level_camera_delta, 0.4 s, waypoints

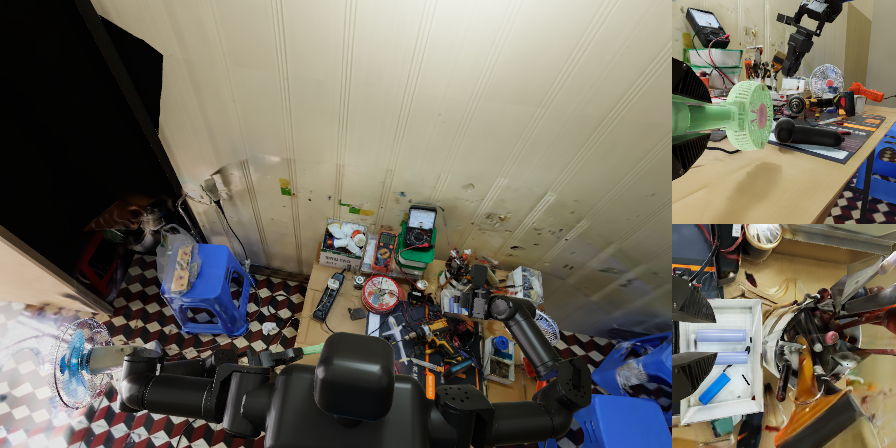R 508 1294 507, 6 91 40, 99 0 -15, 24. L -94 1323 315, 93 21 31, -19 98 -11, 25. Camera 1435, 2 84 55, 100 -3 0

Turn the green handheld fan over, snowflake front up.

R500500500500498500501 L503496496588519528475
